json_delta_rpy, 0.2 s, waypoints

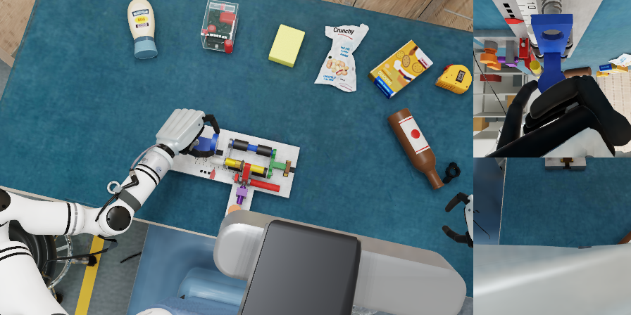R 335 -420 191, 4 57 -82, 100 -6 1, 29, tips -31 80 135, -35 122 134, -30 80 72, -46 83 67, -64 89 60. L 414 101 122, -3 -86 -51, 100 -3 0, 39, tips 35 73 136, 39 128 134, 32 81 71, 49 85 65, 65 90 57. Camera 194 1 1125, 19 4 -98, 20 -98 0

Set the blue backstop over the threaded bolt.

{"right": {"position": {"x": 0.0, "y": 0.0, "z": -0.1}, "grip": 0.32, "thumb": {"thumb_x": 0.0, "thumb_y": 0.1, "thumb_z": -0.1}, "index": {"index_x": 0.1, "index_y": -0.8, "index_z": -0.3}}, "left": {"position": {"x": -3.2, "y": 0.8, "z": -2.2}, "rotation": {"roll": -0.6, "pitch": -0.9, "yaw": -1.0}, "grip": 0.00, "thumb": {"thumb_x": 0.0, "thumb_y": -0.2, "thumb_z": 0.1}, "index": {"index_x": 0.0, "index_y": -0.2, "index_z": 0.0}, "ring": {"ring_x": 0.0, "ring_y": 0.0, "ring_z": -0.1}}}
